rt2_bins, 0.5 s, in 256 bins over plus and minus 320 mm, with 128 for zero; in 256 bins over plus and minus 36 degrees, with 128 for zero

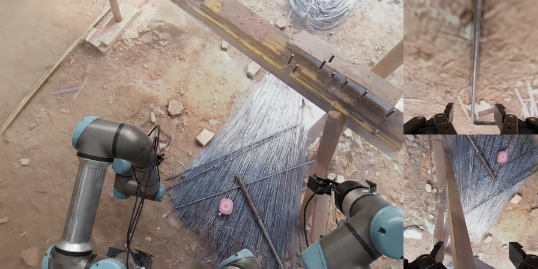R 378 -303 716, 48 3 -88, -1 100 2, 87. L 545 304 38, 50 -27 -82, 47 88 0, 60. Camera 145 -7 1506, 34 7 -94, 21 -98 0

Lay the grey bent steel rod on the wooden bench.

0 128 128 128 128 128 128 2 130 127 122 128 128 129 158
